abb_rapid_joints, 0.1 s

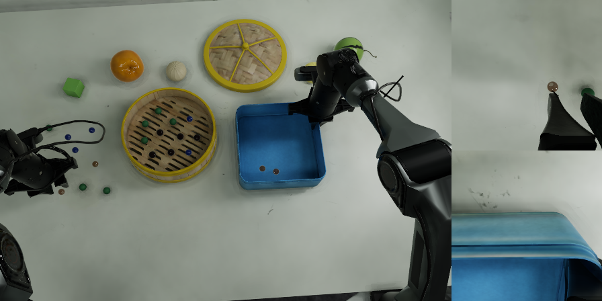R joints 13 131 -101 1 70 14, 423 -196 26, -8 -1 -100, -2 -100 1, 3. L joints 20 102 -62 -2 54 1, 302 398 51, 0 -2 -100, 34 -94 2, 28. Camera 56 34 855, 35 -1 -94, -7 -100 -1
T_ROB_R: MoveAbsJ [12.8,131.1,-101.4,0.8,69.7,13.9], vmax, fine, tool0;
T_ROB_R: g_MoveTo 2.8;
T_ROB_L: MoveAbsJ [19.8,102.0,-62.0,-2.3,53.7,0.7], vmax, fine, tool0;
T_ROB_L: g_MoveTo 27.8;

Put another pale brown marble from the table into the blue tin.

T_ROB_R: g_MoveTo 0.0;
T_ROB_L: MoveAbsJ [20.3,102.6,-60.9,-1.4,53.0,1.1], vmax, fine, tool0;
T_ROB_L: g_MoveTo 28.0;
